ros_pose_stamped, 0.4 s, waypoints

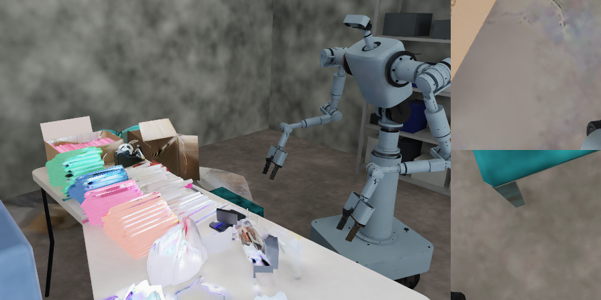R 494 -386 -100, 40 4 -91, 6 -100 -2, 88. L 442 363 -80, 39 -6 -92, -14 -99 0, 88. Base. Head 0 63. Camera 1423 1688 887, -28 -90 -34, -95 30 0
right_pose: {position: {x: 0.4942, y: -0.3856, z: -0.1002}, orientation: {x: -0.978, y: -0.026, z: -0.207, w: 0.015}}
right_gripper: {position: 0.0880}
left_pose: {position: {x: 0.4418, y: 0.3632, z: -0.0804}, orientation: {x: 0.977, y: -0.067, z: 0.202, w: 0.015}}
left_gripper: {position: 0.0875}
base: {forward: 0.0000, left: 0.0000, turn_left: 0.000}
head: {pan: 0.000, tilt: 1.097}

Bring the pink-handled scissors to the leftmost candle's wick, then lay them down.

right_pose: {position: {x: 0.5138, y: -0.3491, z: -0.0280}, orientation: {x: -0.978, y: -0.068, z: -0.192, w: 0.046}}
right_gripper: {position: 0.0871}
left_pose: {position: {x: 0.5026, y: 0.2790, z: 0.0299}, orientation: {x: 0.961, y: -0.183, z: 0.203, w: 0.045}}
